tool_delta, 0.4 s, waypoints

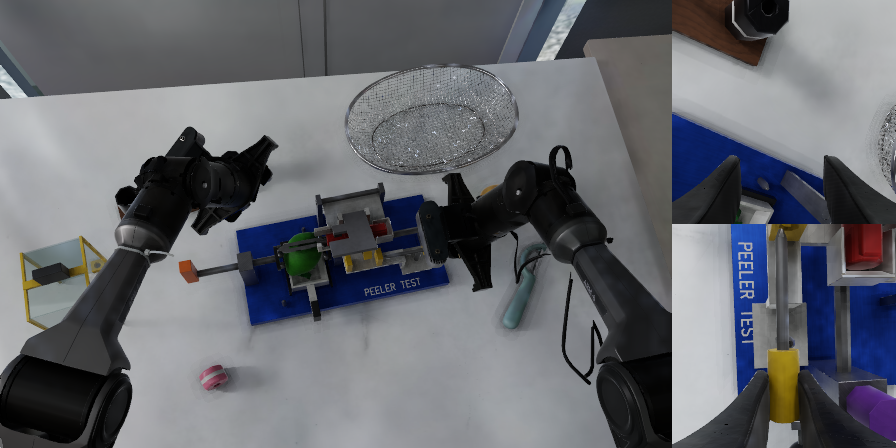R 153 778 311, -36 93 6, -20 -14 97, 16. L -125 755 396, 23 88 43, 65 -46 60, 46. Camera 893, 0 91 41, 100 0 0

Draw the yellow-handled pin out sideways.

R503432510509501504484 L442501480507471434499
